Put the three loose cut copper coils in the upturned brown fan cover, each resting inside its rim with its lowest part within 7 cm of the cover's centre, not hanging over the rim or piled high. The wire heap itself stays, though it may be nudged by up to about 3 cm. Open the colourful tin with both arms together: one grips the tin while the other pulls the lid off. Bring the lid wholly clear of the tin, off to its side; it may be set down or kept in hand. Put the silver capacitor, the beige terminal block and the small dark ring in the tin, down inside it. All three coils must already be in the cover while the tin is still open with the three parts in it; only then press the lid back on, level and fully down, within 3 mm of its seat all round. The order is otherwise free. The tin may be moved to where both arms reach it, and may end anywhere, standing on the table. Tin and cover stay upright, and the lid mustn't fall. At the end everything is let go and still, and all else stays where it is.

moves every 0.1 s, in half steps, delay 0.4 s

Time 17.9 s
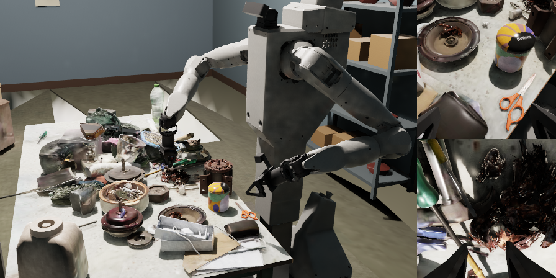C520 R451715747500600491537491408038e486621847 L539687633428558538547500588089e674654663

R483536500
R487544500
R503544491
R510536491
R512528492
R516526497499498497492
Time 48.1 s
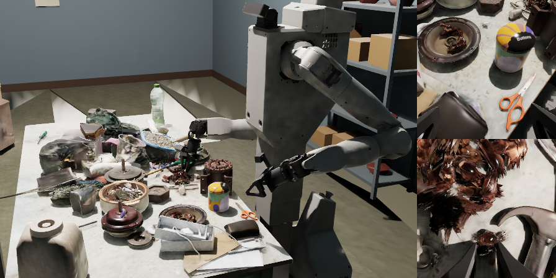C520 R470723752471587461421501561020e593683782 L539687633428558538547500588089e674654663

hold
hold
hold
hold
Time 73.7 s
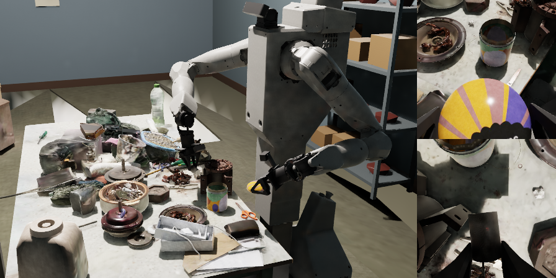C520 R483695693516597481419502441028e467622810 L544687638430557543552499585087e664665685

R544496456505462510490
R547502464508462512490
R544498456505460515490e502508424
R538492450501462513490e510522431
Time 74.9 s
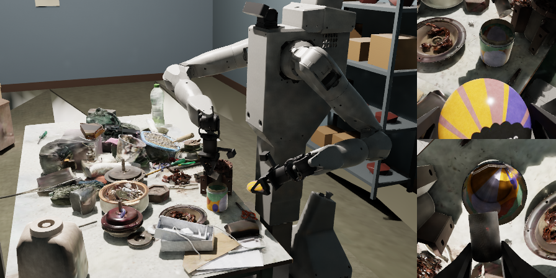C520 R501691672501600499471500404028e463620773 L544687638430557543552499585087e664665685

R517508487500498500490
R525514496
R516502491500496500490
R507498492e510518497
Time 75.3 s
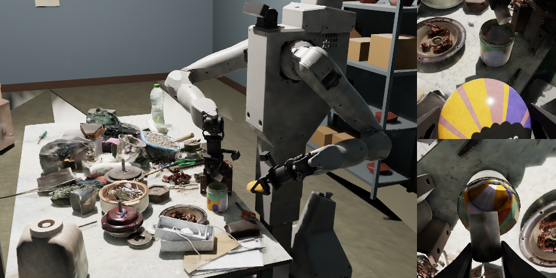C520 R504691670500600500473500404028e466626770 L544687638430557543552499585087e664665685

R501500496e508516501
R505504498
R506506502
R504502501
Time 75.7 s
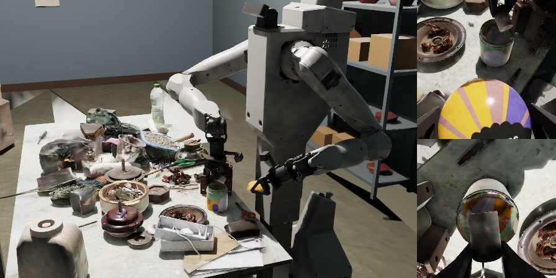C520 R507693669501600501475501403028e467629769 L544687638430557543552499585087e664665685

hold
R504502500
hold
hold
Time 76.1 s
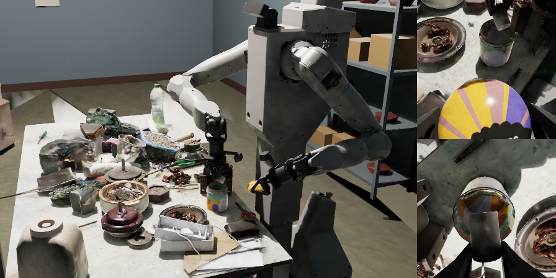C520 R507693668500600500475500403028e468630769 L544687638430557543552499585087e664665685

R500520504
R499540508
R497556508
R497564508e529552515
R503556503e534556512
R516554504
R516542504
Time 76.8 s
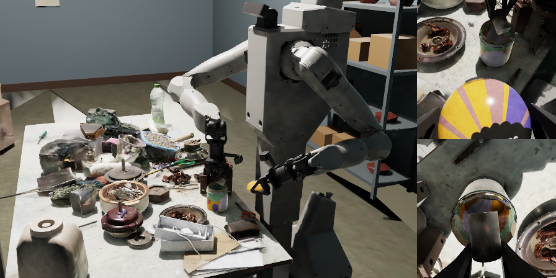C520 R507697669501600500475500403028e469633769 L544687638430557543552499585087e664665685

R507526498
R503508492497500501514e516522502
R502502494497500501505e512518502
R509504499
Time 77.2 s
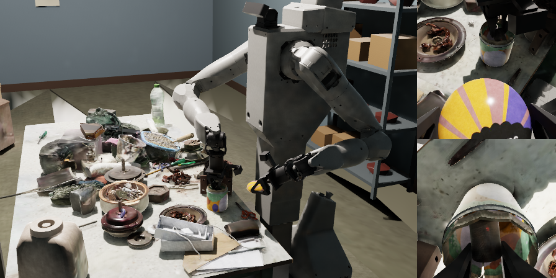C520 R508709670501600502474502403028e474641772 L544687638430557543552499585087e664665685

R507506505
R504502501
hold
hold
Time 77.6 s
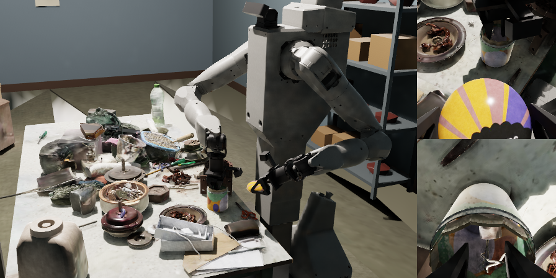C520 R507710669500600500474500403034e476644772 L544687638430557543552499585087e664665685

R503476499
R503450499
R500430500
R489420494
R490452498
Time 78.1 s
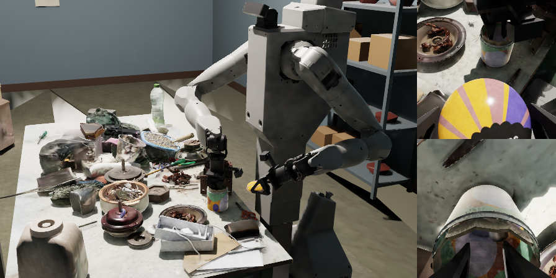C520 R508710669500600500474500403033e476643772 L544687638430557543552499585087e664665685

R494484500
R499502504
R500506504
R500504504
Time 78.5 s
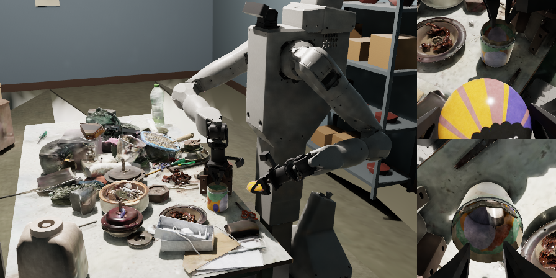C520 R508697669501600500475500403033e473639771 L544687638430557543552499585087e664665685

hold
hold
hold
hold
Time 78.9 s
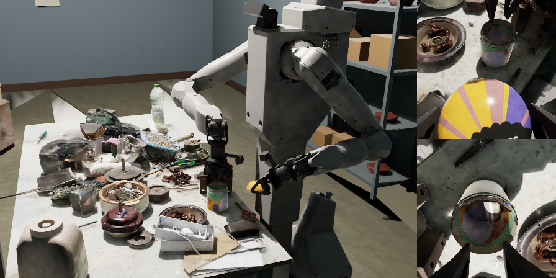C520 R508696669500600499475500403033e472638772 L544687638430557543552499585087e664665685

R482496525501504498500
R467490550500508496500
R462494550500508496500
R460494551496514492495
R465492553494518487495
R464492563495518485500
R461500571496520488500e505490596
R465500570494520487500e510490595
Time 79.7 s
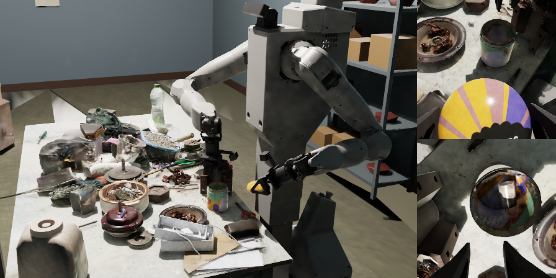C520 R503695677503600500470501405032e471637782 L544687638430557543552499585087e664665685

R466496569494520487500
R468500569493520489500
R475506574494520487500
R479506573494518487500
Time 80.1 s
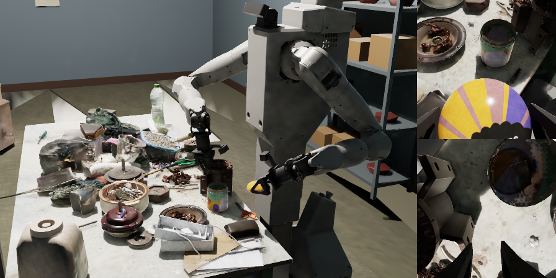C520 R496694688513599494458500409028e473637798 L544687638430557543552499585087e664665685

R477510573493518489500
R477506573492520488500
R479506573492520488500
R481514576493520489500
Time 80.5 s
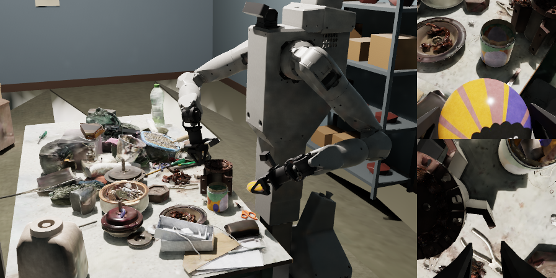C520 R491693702521597487445500416028e477636817 L544687638430557543552499585087e664665685

R482518577492520488500
R484516573491518490500
R491530571493518491500
R498542563494516493500e553494560
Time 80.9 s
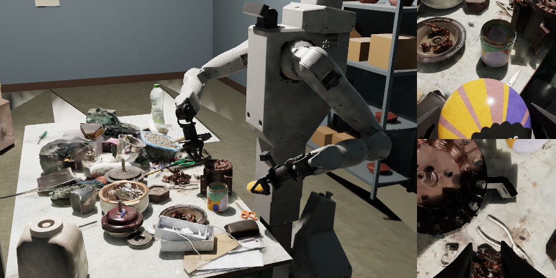C520 R486694715526594477434500425028e485634834 L544687638430557543552499585087e664665685

R503546556494514493500e548498548
R508534537496508494500
R507532526
R501528513
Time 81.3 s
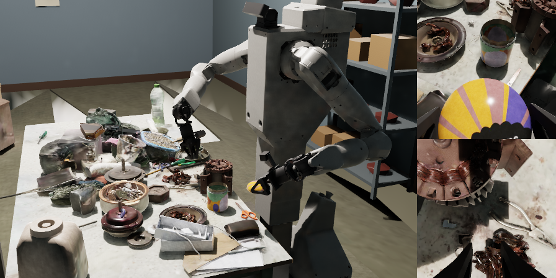C520 R483697728528590467425499434028e494631849 L544687638430557543552499585087e664665685

R501526509
R503524510
R505522510500502500500
R502516507
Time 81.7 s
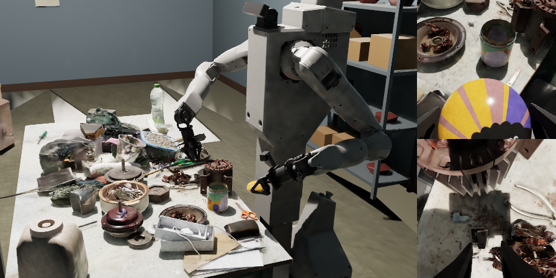C520 R484704735530589464422501437028e500630855 L544687638430557543552499585087e664665685

R500512506
R500514506
R500514506
R500514506
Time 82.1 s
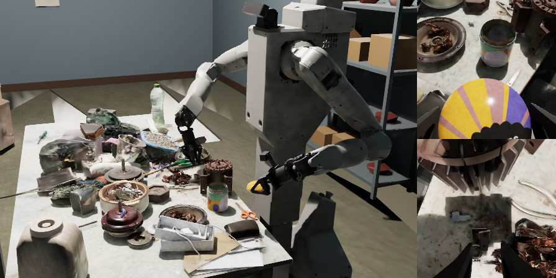C520 R485708736530588463422500438028e502631856 L544687638430557543552499585087e664665685

R499508504
hold
hold
hold
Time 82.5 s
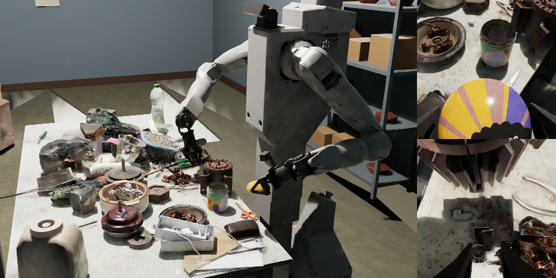C520 R486711738530588463422501438028e502631856 L544687638430557543552499585087e664665685

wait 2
R496518499
R494538498
R498546499
R507542492
R507530492
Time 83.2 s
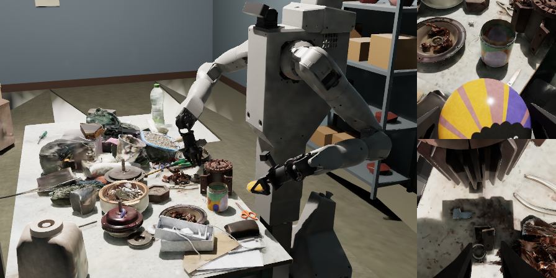C520 R485712738529588463422500438028e503631856 L544687638430557543552499585087e664665685

R505520493
R504510495499500497492
R502504494499500497492
R502500494498500499486
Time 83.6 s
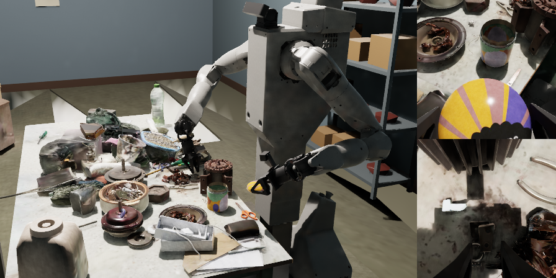C520 R484720739528589464421500439028e503634855 L544687638430557543552499585087e664665685

R505500493498498499488
R505500493500498500490
R505500493500500500491
R504498495498500499495
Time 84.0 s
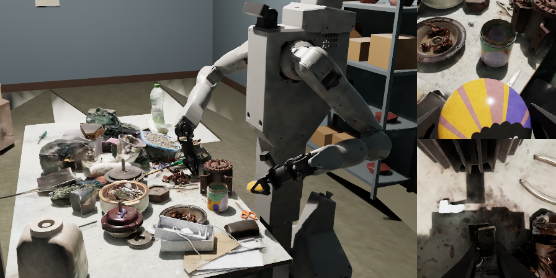C520 R484722739529588463421500438017e503635854 L544687638430557543552499585087e664665685

R504498495499500497495
R503474497501500498495
R504450495
R503428497
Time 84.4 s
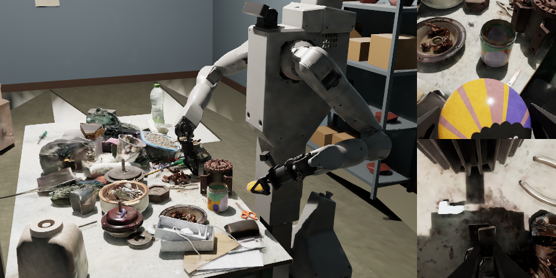C520 R484722739529588463421500438013e503635854 L544687638430557543552499585087e664665685

R492418499
R493416502
R497420501
R500452500e503490510
